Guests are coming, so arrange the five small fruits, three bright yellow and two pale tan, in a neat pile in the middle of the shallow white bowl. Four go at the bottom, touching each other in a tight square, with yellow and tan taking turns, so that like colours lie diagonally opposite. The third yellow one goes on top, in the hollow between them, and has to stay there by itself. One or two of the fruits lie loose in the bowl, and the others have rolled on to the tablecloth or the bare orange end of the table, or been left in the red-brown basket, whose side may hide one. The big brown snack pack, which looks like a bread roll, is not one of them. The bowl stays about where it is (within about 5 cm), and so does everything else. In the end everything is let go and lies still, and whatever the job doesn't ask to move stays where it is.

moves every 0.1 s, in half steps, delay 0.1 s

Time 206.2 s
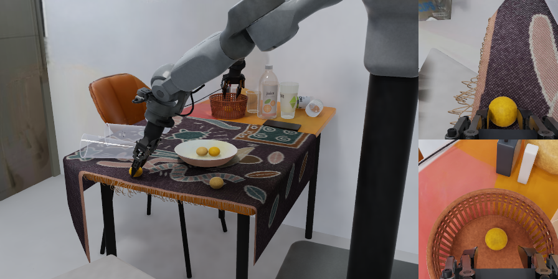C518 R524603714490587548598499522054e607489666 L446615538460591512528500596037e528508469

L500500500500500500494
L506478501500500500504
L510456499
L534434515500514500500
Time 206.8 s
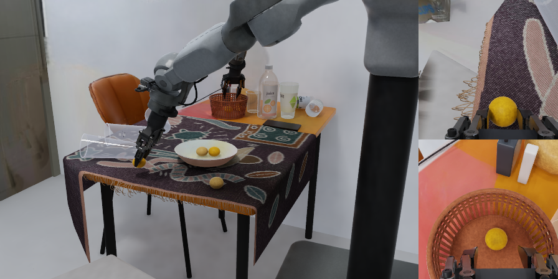C518 R524603714490587548598499522054e607489666 L450606539461591513533500594037e528504463

L607476561502550502500
L623496565500556500500
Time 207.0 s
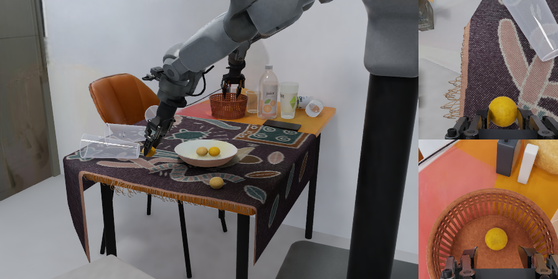C518 R524603714490587548598499522054e607489666 L459601544462591519546500589037e528499459

L621498564500556498500
L611500561500552498500e486470502
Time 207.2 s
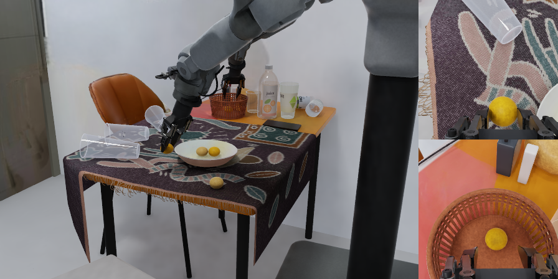C518 R524603714490587548598499522054e607489666 L471601550467591526563500578037e528497456

L607504557500550498500e480468512
L588514548498542500500
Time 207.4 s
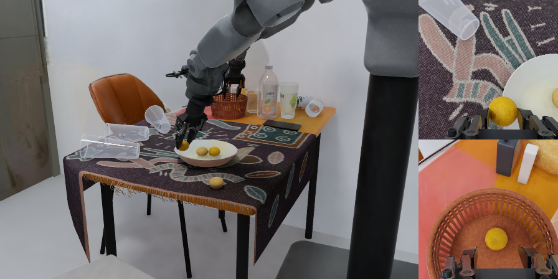C518 R524603714490587548598499522054e607489666 L482601556473591532576500565037e527495457

L573526544500534500500
L544538530500520500500
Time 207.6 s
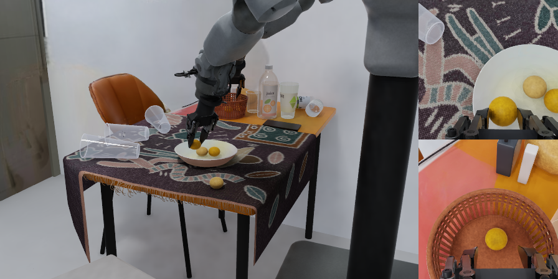C518 R524603714490587548598499522054e607489666 L490603561477591535585500553037e525493459

L520542517500508500500e485498534
L505528505e487492524
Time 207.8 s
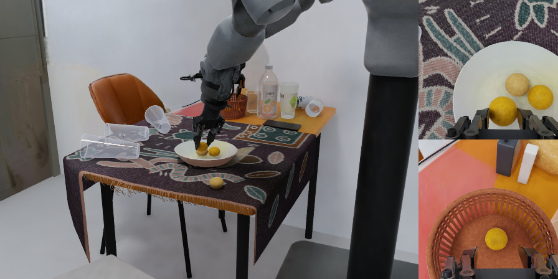C518 R524603714490587548598499522054e607489666 L494607564479591537587500548037e524494461

L498510498
hold
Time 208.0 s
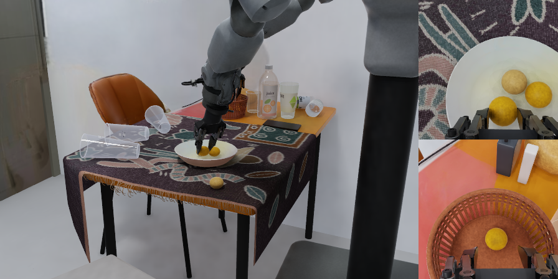C518 R524603714490587548598499522054e607489666 L495609564480591537588500548037e523493464

hold
hold
